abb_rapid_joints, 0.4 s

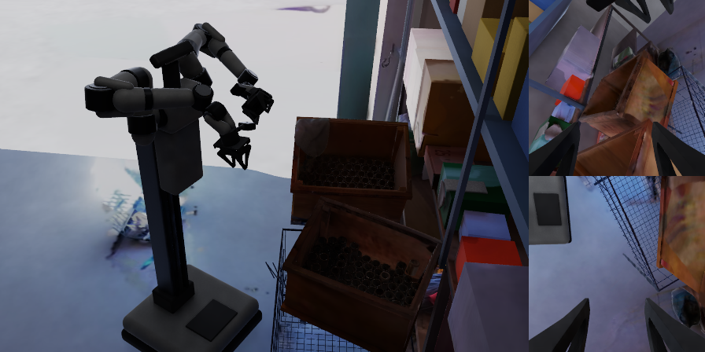R joints -102 66 -78 -132 34 50 -55, 391 -104 1191, 19 15 -97, 98 1 19, 44. L joints -111 116 -124 -139 14 -26 -9, 311 131 1237, 70 -70 -16, -54 -36 -76, 56. Torso joints 706. Base. Camera 1258 -1218 2114, -47 68 -56, 82 57 0
T_ROB_R: MoveAbsJ [-101.8,66.4,-78.1,-131.7,34.0,50.3,-55.2], vmax, fine, tool0;
T_ROB_R: g_MoveTo 44.1;
T_ROB_L: MoveAbsJ [-111.5,116.0,-123.6,-138.6,14.1,-26.5,-8.6], vmax, fine, tool0;
T_ROB_L: g_MoveTo 55.7;
Set_torso [705.5];
Set_base [0.0,0.0,0.0];

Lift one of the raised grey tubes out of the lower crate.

T_ROB_L: g_MoveTo 56.1;
Set_base [18.0,0.0,-0.1];
